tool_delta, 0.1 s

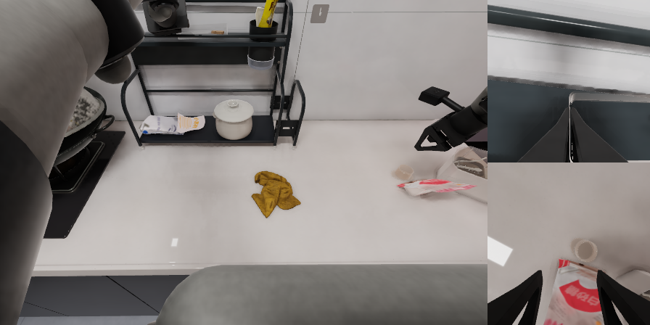R 481 381 438, -12 92 38, 86 -9 50, 51. L -189 180 705, 1 52 86, 99 -12 6, 2. Base. Camera 550, 0 72 69, 100 0 0

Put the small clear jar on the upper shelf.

R478526514498487523514 L503500498500501500498 B500500500
